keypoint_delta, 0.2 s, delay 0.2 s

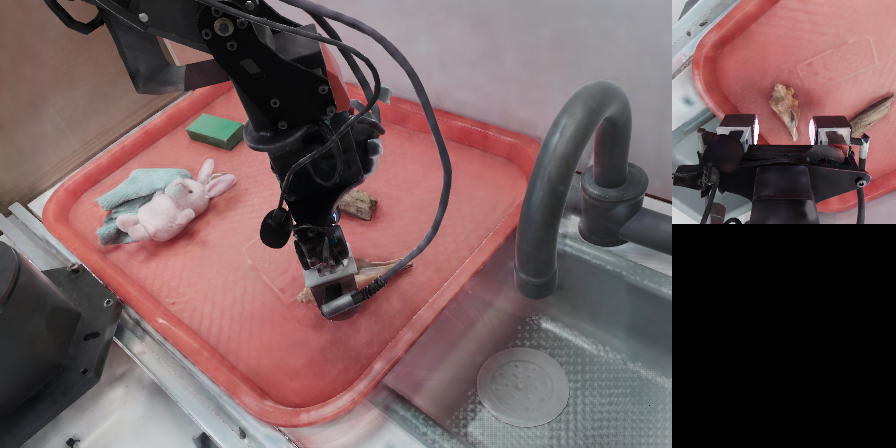R -73 270 268, 2 100 1, -18 0 98, 46. Camera 333, -17 67 72, 97 24 0

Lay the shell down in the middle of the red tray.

R494529500500501499499501499
